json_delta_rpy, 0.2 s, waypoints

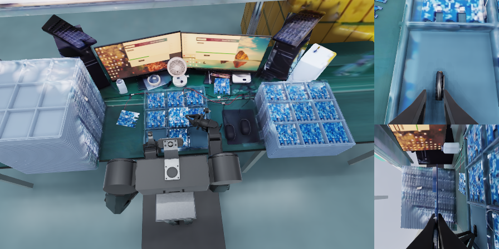R 417 -79 153, 50 87 0, -1 0 -100, 3. L 303 144 34, 64 6 -77, 6 -100 -3, 22. Camera -198 -47 1250, 46 -2 -89, -7 -100 -1

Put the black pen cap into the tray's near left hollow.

{"right": {"position": {"x": -0.3, "y": 0.8, "z": 0.0}, "rotation": {"roll": -0.3, "pitch": -0.1, "yaw": 0.1}, "grip": 0.00}, "left": {"position": {"x": 35.6, "y": -27.8, "z": 54.5}, "rotation": {"roll": -26.5, "pitch": -0.7, "yaw": -3.0}, "grip": 0.27}}
